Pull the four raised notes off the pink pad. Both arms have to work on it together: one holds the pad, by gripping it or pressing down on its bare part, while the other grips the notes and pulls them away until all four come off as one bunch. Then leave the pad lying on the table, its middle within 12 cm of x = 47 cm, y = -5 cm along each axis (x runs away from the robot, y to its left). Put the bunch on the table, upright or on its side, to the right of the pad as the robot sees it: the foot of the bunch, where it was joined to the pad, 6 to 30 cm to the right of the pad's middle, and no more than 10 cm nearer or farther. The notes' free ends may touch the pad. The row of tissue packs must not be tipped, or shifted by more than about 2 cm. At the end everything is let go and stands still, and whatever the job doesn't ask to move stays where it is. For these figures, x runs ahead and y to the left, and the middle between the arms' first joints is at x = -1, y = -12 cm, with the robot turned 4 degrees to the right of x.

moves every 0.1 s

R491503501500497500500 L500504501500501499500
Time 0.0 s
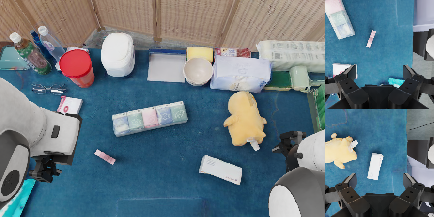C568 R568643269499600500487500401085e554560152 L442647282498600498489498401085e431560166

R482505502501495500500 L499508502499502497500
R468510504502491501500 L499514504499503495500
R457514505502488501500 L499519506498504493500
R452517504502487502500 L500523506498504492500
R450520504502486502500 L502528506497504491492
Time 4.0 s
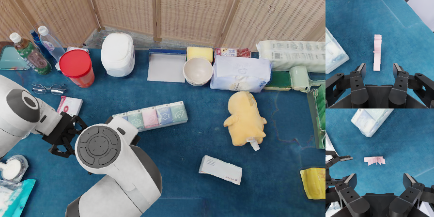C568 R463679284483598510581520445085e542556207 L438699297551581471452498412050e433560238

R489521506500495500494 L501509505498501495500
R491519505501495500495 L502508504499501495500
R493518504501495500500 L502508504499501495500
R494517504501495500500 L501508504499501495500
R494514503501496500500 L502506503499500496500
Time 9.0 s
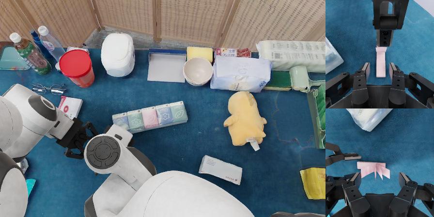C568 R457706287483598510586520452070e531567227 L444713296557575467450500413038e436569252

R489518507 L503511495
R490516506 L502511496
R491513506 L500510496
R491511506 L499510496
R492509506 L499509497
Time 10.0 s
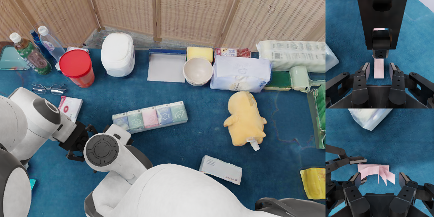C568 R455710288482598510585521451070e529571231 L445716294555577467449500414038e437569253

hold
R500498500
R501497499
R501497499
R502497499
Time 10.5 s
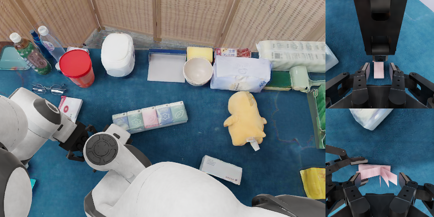C568 R454711289482598510585521451070e529571232 L445716294555577467449500414038e437569253

R502497499
R502497499
R502497499
R502497499
R502497499
R502497499
R502498499
R502499498
R503500498
R503500497
R503500497
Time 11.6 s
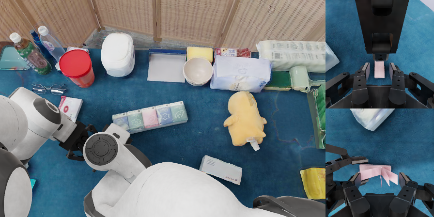C568 R454710289482598510585521451070e529571231 L445716295555577467449500414038e437569253

R502500498
R501500499500500499460 L500499500500500500462
R501500500500500500460 L500499500500500500462
R500500500500500500460 L500499500500500500463
R500500500500500500460 L500499499500500500477
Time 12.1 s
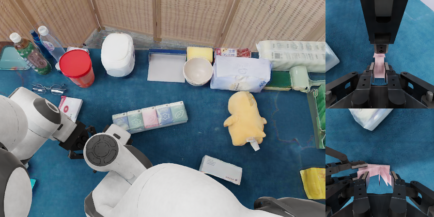C568 R455710289482598510585521451034e529571231 L445716295555577467449500414016e437569253

R500500500500500500460 L500499499500500500484
R500500500500500500471 L500499499500500500484
R500500500500500500485 L500499499500500500484
hold
hold
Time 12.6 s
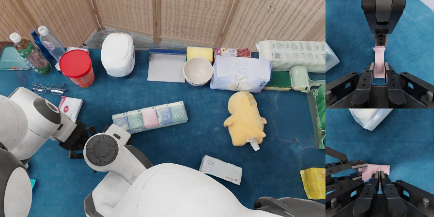C568 R455710289482598510585521451003e529571231 L445716295555577467449500414016e437569253

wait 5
R500497500
R501494499
R502488499
R504484498
R504484497
R504484496
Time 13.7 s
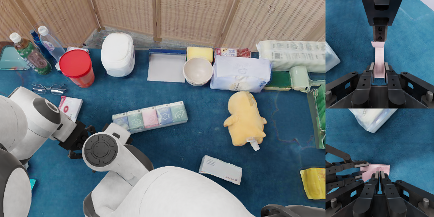C568 R455706289482598511585521452003e530569229 L445716295555577468449500414016e437569253

R503487496
R503488496
R502490496
R502490496
R502490495
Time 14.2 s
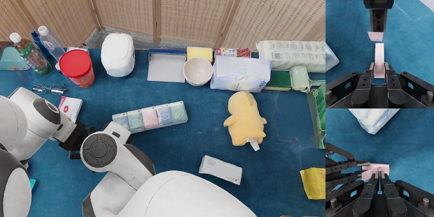C568 R456702289483598512585521452003e532566226 L445716295555577467449500414016e437569253

R501492495
R501494496
R500497496
R499499496
R499499496
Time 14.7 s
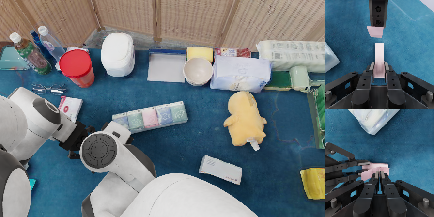C568 R457700288483598512585521452003e533565225 L445716295555577467449500414016e437569252

R499499496
R499499498
hold
hold
hold
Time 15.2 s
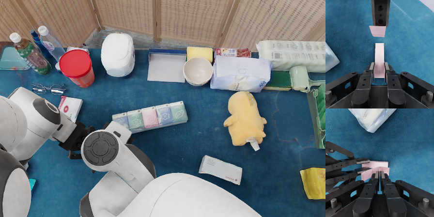C568 R457700288482598510585521451003e534565225 L445716295555577467449500414016e437569252

hold
hold
hold
R509500502 L503493500
R518500505 L507485500
R532500508 L510485500500495500490
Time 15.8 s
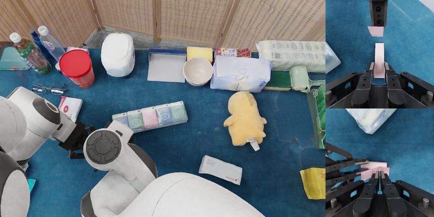C568 R459700288482598509585520451003e535565225 L446715295555577468449501414016e436568251

R543500510 L511486499499489500490
R541499509 L510491499499487500490
R543499508 L512495500499484500490
R542499508 L513499501500481501490
R538499507 L513500502500481501490
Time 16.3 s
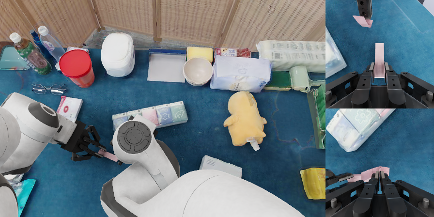C568 R476701292483598508585519451003e541562224 L449712295561576477463500407016e436565247

R536502508 L516501501500479501490
R533505508 L520500502500476501490
R522505506 L516500502499482501490
R514510504 L514500501499482502490
R509514503 L513500503499481501490
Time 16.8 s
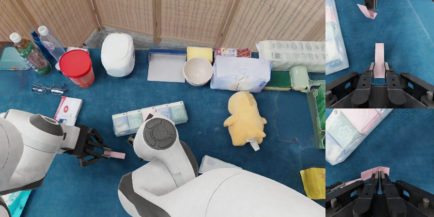C568 R487702293483598508585519451003e545561224 L454712294565576491486500401016e436563243

R503518503 L512501504500484501490
R500521503 L511503502500489501490
R498523505 L510503503500493501490
R497520506 L507502504500495502490
R496520506 L506504505500497502490
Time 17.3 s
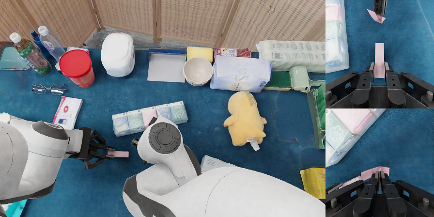C568 R489706292483598508584519450003e545562226 L457713294565576498496500400016e437562242

R495519506 L504505504500497501490
R494519507 L504507504
R494519507 L503509504
R494520507 L503511504
R494518508503498500497 L502511504
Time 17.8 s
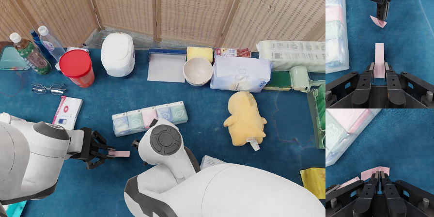C568 R489709292482598508584519450003e544564228 L458713294565576499498500400016e437562242

R494515508 L502511504
R493512508 L501511504
R493510508 L501511504
R493509508 L501510504
R494509509 L501510504
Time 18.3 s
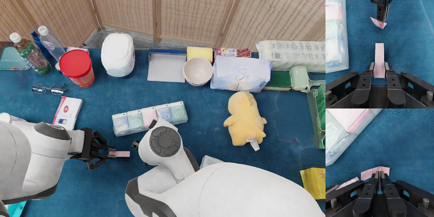C568 R489710292483598509585520451003e543564229 L458714294565576499499500400016e438562243

R494509507 L501509504
R494508505 L500507504
R495505504 L499504506
R497501503 L499501506
L499499505
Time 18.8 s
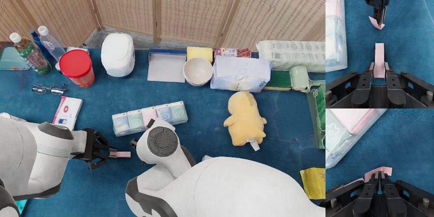C568 R487713294482598511585521452003e542567232 L458716294564577499499500400016e438564245

R502500499 L499498503
R503499499
R503499498
R503499498
R503499498
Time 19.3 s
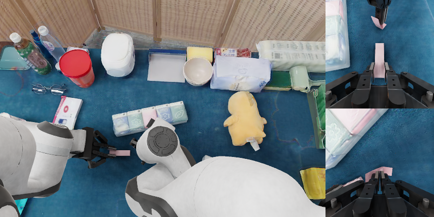C568 R487713295482598511585521452003e542567232 L458716295564577500499500400016e438564245

R503499498 L501499499
R503499498 L501499499
R503499498
R503499498
R503499498
R503499498
R503499498
R502499498
R503499498
R502499498
R502499498
R502499499
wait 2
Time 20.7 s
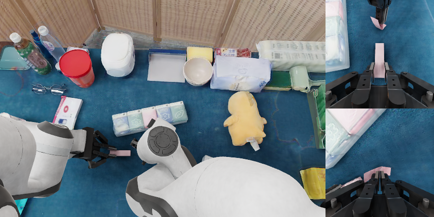C568 R488713294482598510585520451003e542567232 L458716295564576500499500400016e438564245

hold
R499500500500500501540 L500500499500500500528
R498500501500500501540 L500500499500500500528
R498499501500500501540 L500500499500500500528
R496499501500500501540 L500500499500500500520
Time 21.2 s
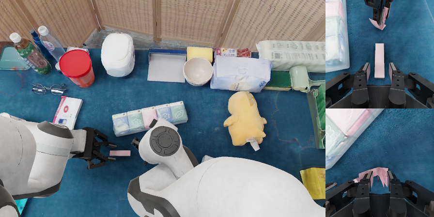C568 R489713294483598510585520451033e543566232 L458716295564576500499500400040e438564245

R494499501500499501540 L500500499500500500509
R494499500500499501533
R496499501500499500521
R497499502500500500509
R499500503
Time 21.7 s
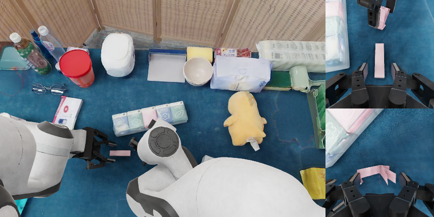C568 R488713293482598510585520451072e543566232 L458716295564576500499500400045e438564245

R499500503
R499500503
R499500502
hold
hold
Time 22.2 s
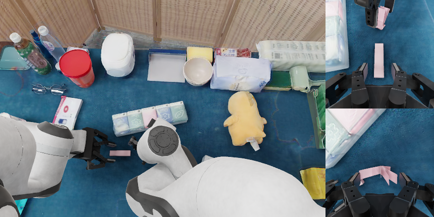C568 R488712294482598510585521451072e543566231 L458716295564576499499500400045e438564245

hold
R502492499 L496492500
R503482498 L492484500
R507463496 L485470500
R510445494 L479457499
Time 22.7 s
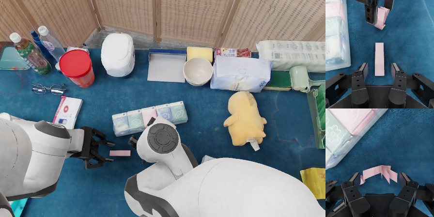C568 R488709294482598509585520451072e544564228 L456714295564577499498500400045e437563242

R514431492 L475445499
R519425489 L474438498
R520445487 L482452496
R518468486 L491468495
R514489487 L498485493
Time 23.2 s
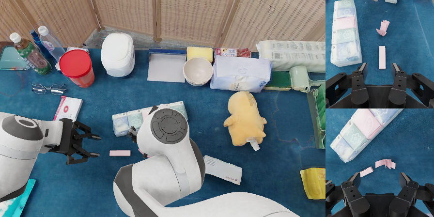C568 R490687294482598510585521451072e548556211 L448697297565576501500502400045e432556228

R511502488 L501496493
R508505491 L500500495497501502500
R506503495 L499500497498501502500
R503499499
R500496502
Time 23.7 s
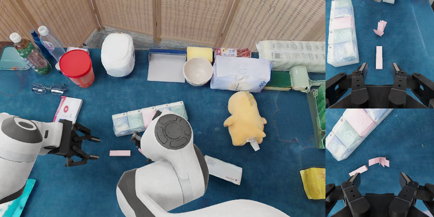C568 R492689291482598508585519451072e548555209 L448697295565576499499500400045e431555227

R499496502 L501498501
R499496501 L501498502
R500498500 L500498502
L499499502
L498500501
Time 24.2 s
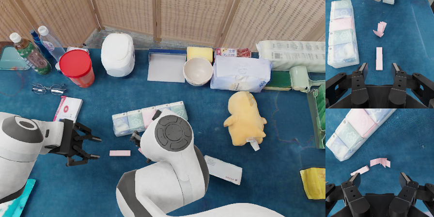C568 R492688292482598510585520451072e548555208 L449697295565576499499500400045e431555226

L498501500
hold
hold
hold
hold
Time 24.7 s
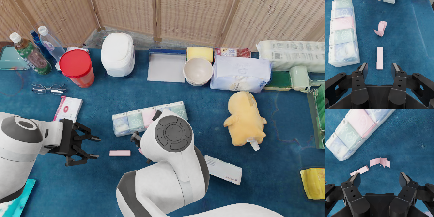C568 R492688291482598510585520451072e548555208 L449697295564577500499500400045e431555226

hold
hold
hold
hold
hold
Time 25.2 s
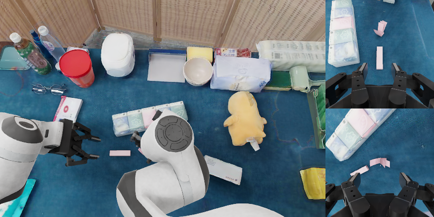C568 R492688291482598510585520451072e548555208 L449697295564577499499500400045e431555226

hold
hold
hold
hold
hold
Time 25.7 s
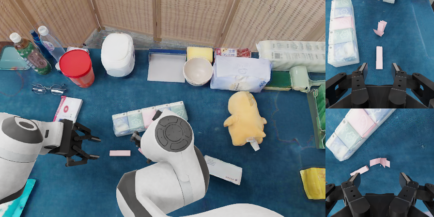C568 R492688291482598510585520451072e548555208 L449697295564577499499500400045e431555226

done
